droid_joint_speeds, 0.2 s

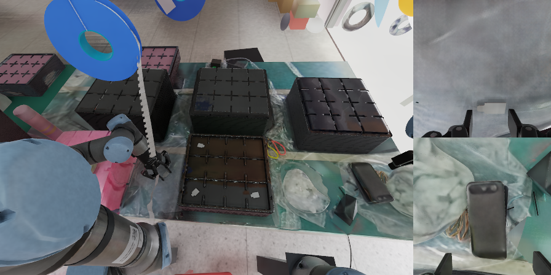R joints -113 -88 -114 -68 90 148, 363 -623 181, 0 0 -100, -16 99 0, 87. L joints -68 -96 -133 -67 75 331, 334 246 24, -29 -41 -87, 82 -57 0, 43. Camera 76 -1 764, 53 9 -84, 8 -100 -5

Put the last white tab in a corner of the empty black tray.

[0.00, 0.00, 0.00, 0.00, 0.00, 0.00, 0.00, -0.01, -0.01, 0.00, 0.00, 0.00, -0.01, 0.50]
